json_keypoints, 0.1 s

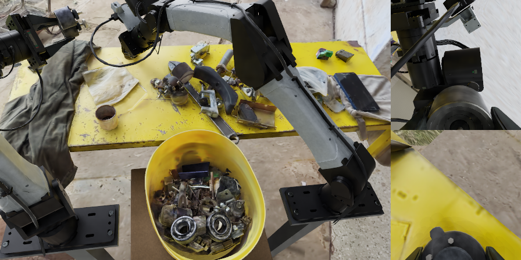R 504 152 30, 47 44 -77, 67 -74 -2, 37. L 373 273 184, 63 -77 -13, 57 34 75, 38. Camera -174 80 567, 56 -13 -82, -13 -99 6
{"right": {"points": [447.9, 99.2, 121.5, 484.7, 173.6, 30.1, 523.2, 131.0, 29.0]}, "left": {"points": [297.3, 365.5, 199.2, 389.0, 283.2, 205.4, 356.4, 263.6, 162.3]}}

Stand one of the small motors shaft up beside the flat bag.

{"right": {"points": [448.1, 101.0, 118.8, 497.9, 161.6, 27.5, 511.3, 146.9, 27.2]}, "left": {"points": [297.4, 365.5, 199.4, 378.5, 276.8, 191.6, 367.1, 270.1, 176.6]}}
